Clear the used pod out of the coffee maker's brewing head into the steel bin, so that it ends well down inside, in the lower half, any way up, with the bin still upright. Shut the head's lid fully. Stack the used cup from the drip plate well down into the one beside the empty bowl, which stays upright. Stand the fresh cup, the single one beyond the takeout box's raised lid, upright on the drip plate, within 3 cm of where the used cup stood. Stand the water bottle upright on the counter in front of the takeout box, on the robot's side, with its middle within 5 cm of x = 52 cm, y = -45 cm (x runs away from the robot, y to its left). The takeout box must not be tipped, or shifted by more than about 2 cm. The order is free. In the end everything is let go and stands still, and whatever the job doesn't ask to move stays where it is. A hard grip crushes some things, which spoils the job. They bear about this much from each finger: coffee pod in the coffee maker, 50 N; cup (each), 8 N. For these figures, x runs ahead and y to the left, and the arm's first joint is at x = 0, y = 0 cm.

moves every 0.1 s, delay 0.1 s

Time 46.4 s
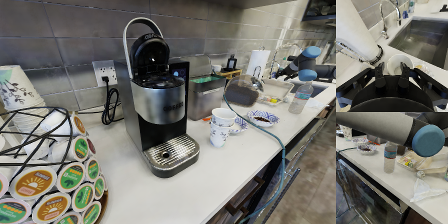C529 R721569516517570569592514463050

R503511509
R502507505
R501504501
R502502499
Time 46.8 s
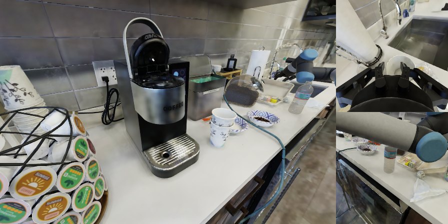C529 R722571518517570569592514463050

R503501499
R509500497
R513500495
R514499495
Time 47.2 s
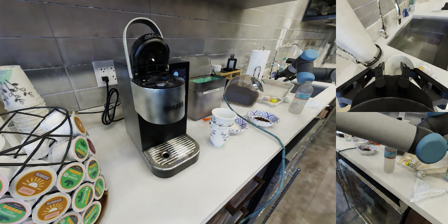C529 R724573517517570569592514463050

R513497495
R514495494
R513495494
R514494494
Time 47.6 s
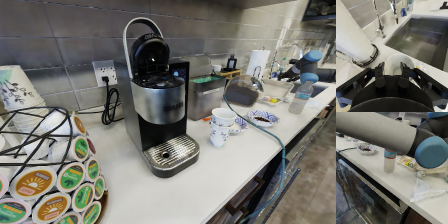C529 R729573515517571569592514463050

R515495495
R514494495
R509494497
R505494497
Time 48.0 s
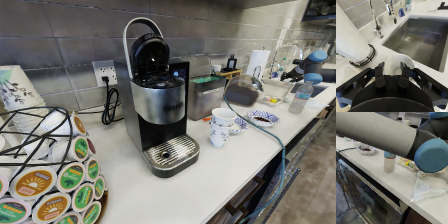C529 R733573514517571569592514463050

R504494498
R504494498
R503481490502498499500
R502467481503495498500
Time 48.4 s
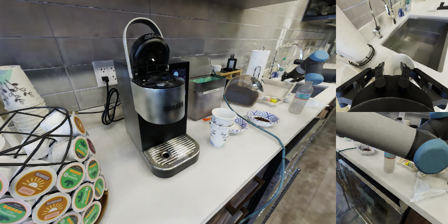C529 R734573513517571569592514464050

R505467480505491497509
R509477486506489497509
R512486490507488497508
R511486490507488497506
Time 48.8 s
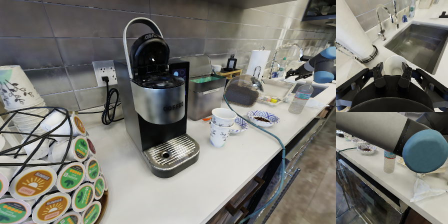C529 R736565507510566575596513477059

R511486490507488497506
R511486491507489497506
R511487491506489497507
R510488491506490497507
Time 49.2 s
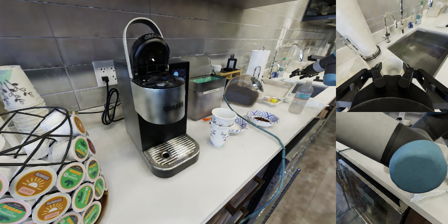C529 R740562504500559581599511492067

R509488491505490497505
R508489493505492497500
R507489494504492497507
R506490494504493498507
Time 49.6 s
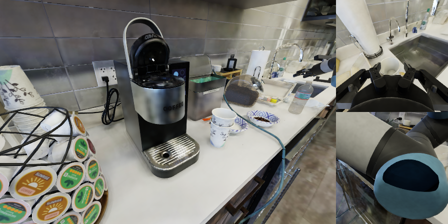C529 R742560502493555583600508504073

R506491494504494498506
R506492494504495498500
R505492495503495498500
R505492495503495498500
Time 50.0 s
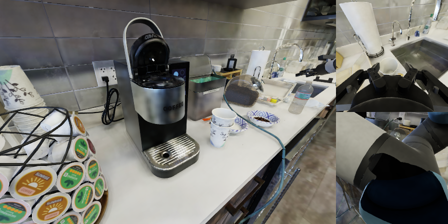C529 R744558500487552585599505511079

R504492496502496499500
R504492496503497499506
R503493497502497499506
R504493497502497499506
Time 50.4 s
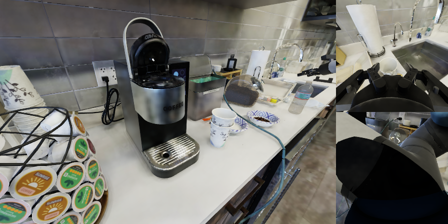C529 R745557499484550585599504516085

R504494497502497499500
R504494497502497499500
R503495498502497499500
R503496498
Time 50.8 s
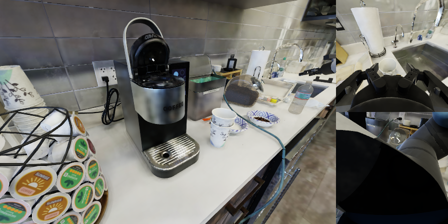C529 R746556498481548586598503520085

R503497498501498499500
R503497498501498499500
R503497498502498499500
R503497498502498499500
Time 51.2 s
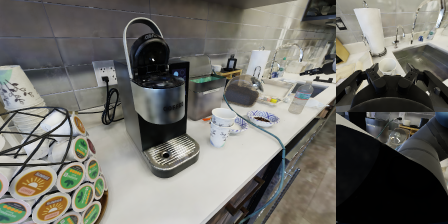C529 R746555497479547586597502522085

R503497498
R503498497501498499500
R503498497501498500500
R503497497501497499500
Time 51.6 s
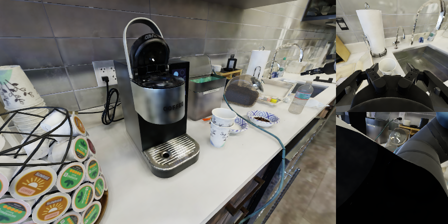C529 R747555497478546586597501525085

R502498498
R502499499
R502498500
R502498500
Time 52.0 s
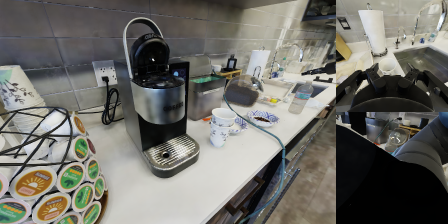C529 R747554496477546586597500526085

hold
hold
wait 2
R499506501501498500500
R498512503501495501500
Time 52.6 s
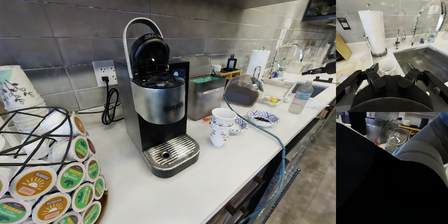C529 R748554496476546586596500527085

R497516504501494501500
R497516505501493501500
R498510503501496500500
R498511503501496500500
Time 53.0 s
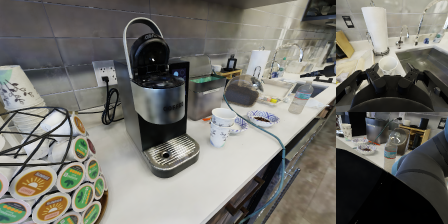C529 R747560498469544584594500534085

R498512503500496500500
R497516505501494500500
R497516505501493500500
R498511503501496500500
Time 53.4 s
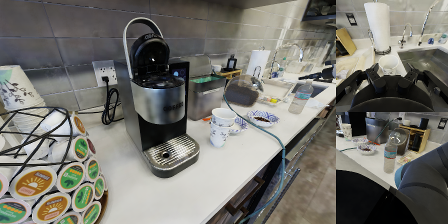C529 R746564499464543583592500540085

R498511502500496501500
R498512503500495501500
R497516504501493501500
R497517505501493500500
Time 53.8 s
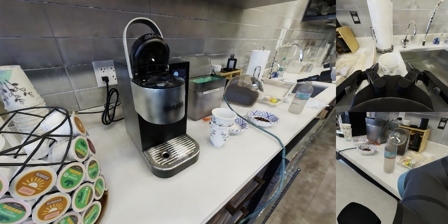C529 R745568500458542580589501546085

R497517505501494500500
R497516505501494500500
R496516505501494501500
R495516506501493501500
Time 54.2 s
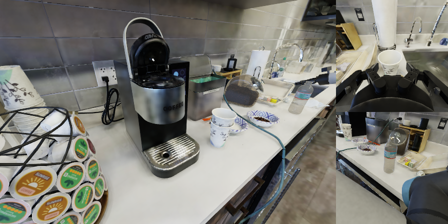C529 R744574502452541577585500553085

R493513508500493500500
R491510510500493500500
R489508511500494500500
R490507509500495500500
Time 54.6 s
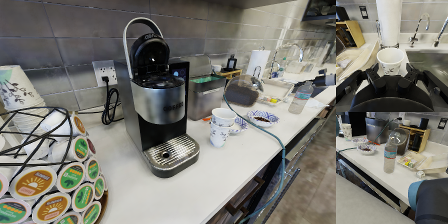C529 R742578505445541573580500560085

R489506509500495500500
R489506510500494500500
R487507512500493500500
R489506509500495500500
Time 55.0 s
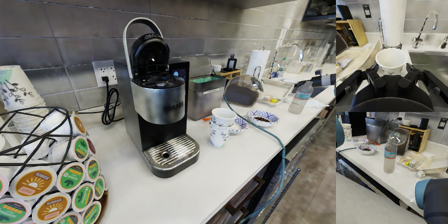C529 R738579509440541569576500565085

R492504505
R495503503
R497502502500500500494
R497502501500500500494
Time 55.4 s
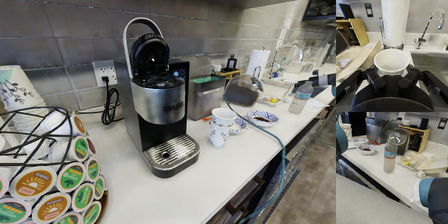C529 R737580510439540568574500567084

R498501500499500500495
R498500501
R498498501
hold
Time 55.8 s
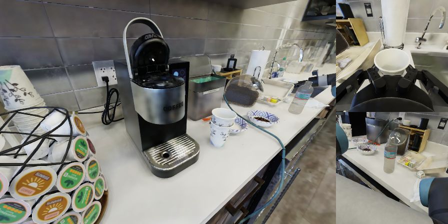C529 R736580510439541568574500567079

hold
hold
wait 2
R500493500
R500487500
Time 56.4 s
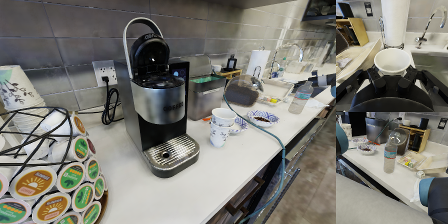C529 R736581510439541568574501567079

R502483500
R504483500
R509476494501508500500
R513470488501516500500
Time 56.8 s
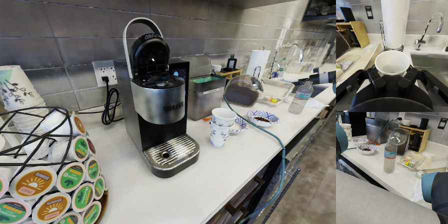C529 R737575510440541569575500566079

R511464477500522500500
R507463472500521500500
R502463465500521500500
R500463464501522500500
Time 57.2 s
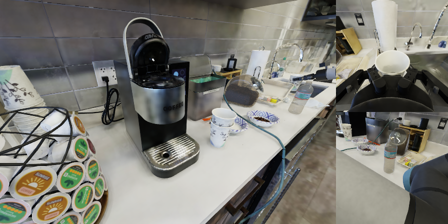C529 R739562501461541582590500543079

R498464462500522500500
R496464462500522500500
R493462458500516500500
R489460455501511500500
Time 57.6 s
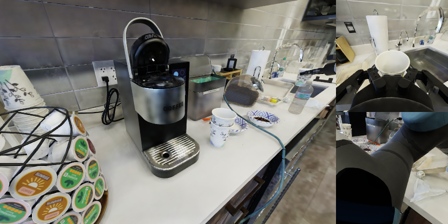C529 R738549486484541590599500517079

R487460452500506500500
R486460452500506500500
R486461452500506500500
R486461453500507500500
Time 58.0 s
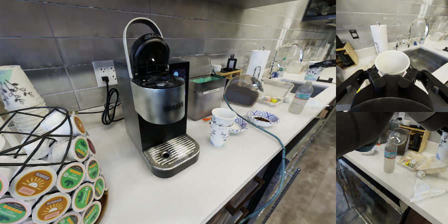C529 R733535469491541591600500509079

R486461452500507500500
R486461452500507500500
R486462452500506500500
R486462452500506500500
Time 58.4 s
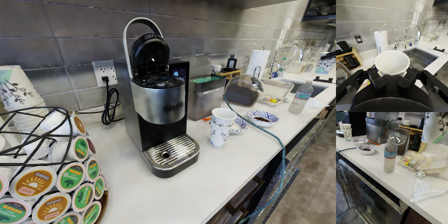C529 R727520452499541591600500501079

R486462452500506500500
R486462452500507500500
R486463452500507500500
R486463452500506500500
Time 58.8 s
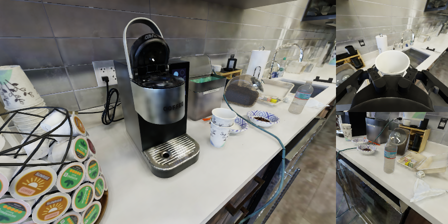C529 R721506434506541591600500493079

R491477470500504500500
R497491487
R502503500
R502503500
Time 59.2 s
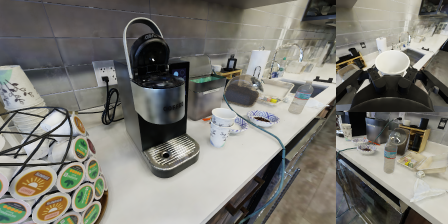C529 R719499427510540591599500490079

R501503500
R501502500
R501502500
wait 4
R496501501
R486504504499498500500
R470507509499497500500
R453511513499495500500
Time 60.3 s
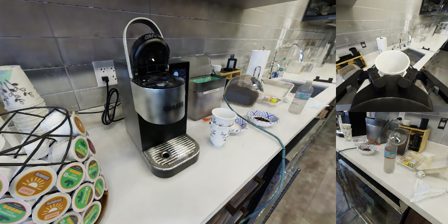C529 R715501428508541591600500492079

R436515516499494501500
R421518516498492501500
R407521514498491500500
R395522509498490500500
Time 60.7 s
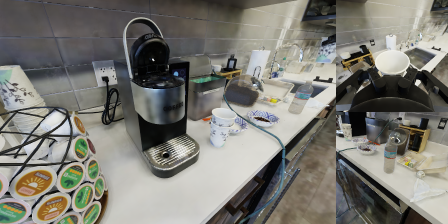C529 R688507434499543590600500501079

R384524502498489500500
R375525493498488500500
R369526482499487499500
R365526470499487499500
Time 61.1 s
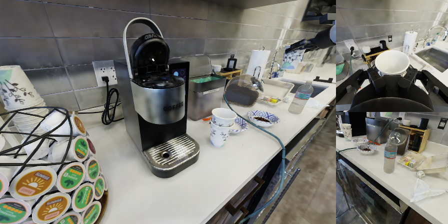C529 R643516432486545588599500516079

R364526458499487499500
R365526445499486500500
R369526433500486500500
R376525422501486500500
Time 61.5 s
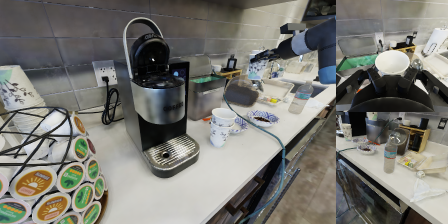C529 R594525414471545584594500533079

R385523413501487500500
R397521405501487500500
R408520400501487500500
R420519398501487500500
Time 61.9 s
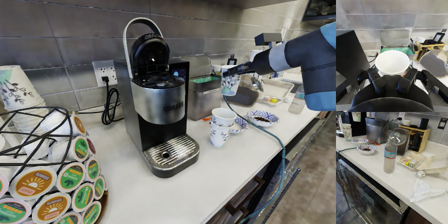C529 R554533380457544579588499548079

R433517400501488501500
R445515403501489501500
R456513410501491501500
R466511419501492501500
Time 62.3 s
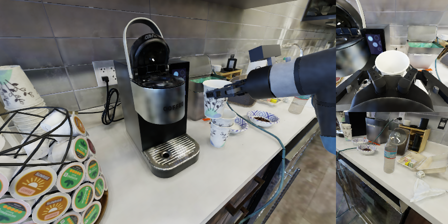C529 R532539344446543572580499560079

R475509430501493501500
R483507442501494501500
R489506457501495501500
R494504474
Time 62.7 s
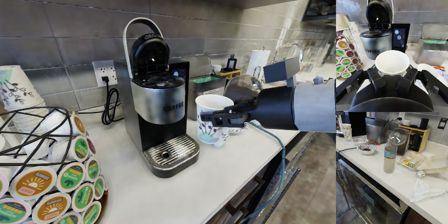C529 R525541322440541568575500566079

R497502489
R499500497
hold
hold
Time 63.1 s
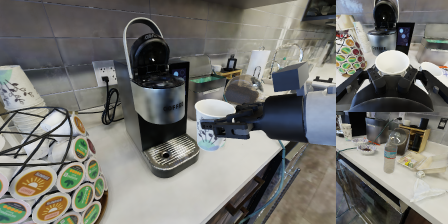C529 R524542319439541568574500567079

hold
R499506501
R499511502
R499516503
R499516504
R499517504
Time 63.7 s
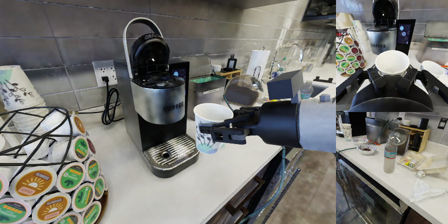C529 R524546320439540568574500567079

R500514504
R500514503
R500515504
R500517504
